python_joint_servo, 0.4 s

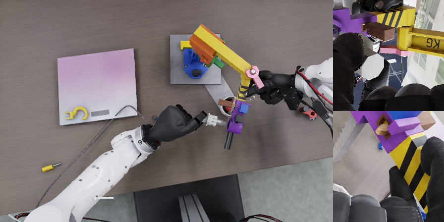R joints 0 -28 -28 -86 86 31 31, 432 -178 222, 13 99 0, -5 0 100, 23, tips 12 -124 195, 14 -161 190, -3 -123 118, 10 -123 107, 23 -120 99. L joints 48 -57 2 -74 46 -14 70, 386 -53 219, -11 -97 -22, 63 -24 74, 17, tips -17 127 194, -18 153 192, -27 122 116, -12 121 111, 6 120 104. Camera 347 50 1167, 8 -1 -100, -16 -99 0
right.servo_j([0.007, -0.490, -0.496, -1.509, 1.494, 0.538, 0.539])
right.gripper.move(0.023)
right.move_thumb(0.012, -0.124, 0.195)
right.move_index(0.014, -0.161, 0.190)
right.move_middle(-0.003, -0.123, 0.118)
right.move_ring(0.010, -0.123, 0.107)
right.move_little(0.023, -0.120, 0.099)
left.servo_j([0.846, -1.002, 0.028, -1.285, 0.795, -0.243, 1.229])
left.gripper.move(0.017)
left.move_thumb(-0.017, 0.127, 0.194)
left.move_index(-0.018, 0.153, 0.192)
left.move_middle(-0.027, 0.122, 0.116)
left.move_ring(-0.012, 0.121, 0.111)
left.move_little(0.006, 0.120, 0.104)

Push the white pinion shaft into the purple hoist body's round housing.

right.gripper.move(0.000)
right.move_thumb(0.011, -0.124, 0.195)
right.move_little(0.024, -0.120, 0.099)
left.servo_j([0.848, -1.013, 0.029, -1.297, 0.795, -0.226, 1.214])
left.gripper.move(0.000)
